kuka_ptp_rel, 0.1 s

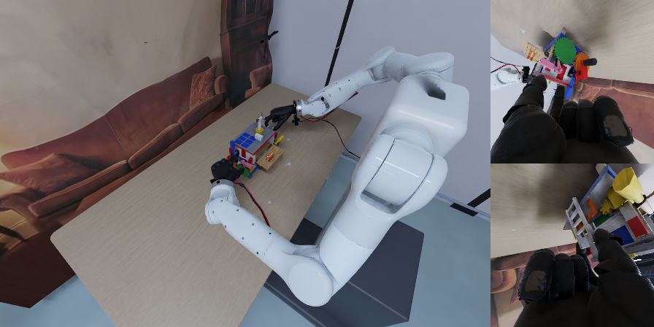R joints -27 -30 -18 -85 3 -10 -30, 491 -194 113, 1 87 -49, -100 2 2, 29, tips 7 -129 190, 6 -167 192, -6 -136 119, 4 -135 105, 26 -135 103. L joints 86 -54 -79 -85 34 -43 -10, 440 146 167, -24 -89 -39, 93 -33 17, 33, tips 13 132 193, 17 175 190, -2 143 106, 14 142 90, 40 133 86. Camera 75 610 843, 39 -54 -75, -81 -59 0

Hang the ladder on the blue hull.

R: PTP_REL {A1 -0.13, A2 -0.10, A3 -0.08, A4 -0.10, A5 0.58, A6 0.39, A7 0.31}
R: GRIP(0.0)
L: PTP_REL {A1 -0.08, A2 0.11, A3 0.19, A4 0.05, A5 -0.16, A6 0.00, A7 -0.07}
L: GRIP(36.2)
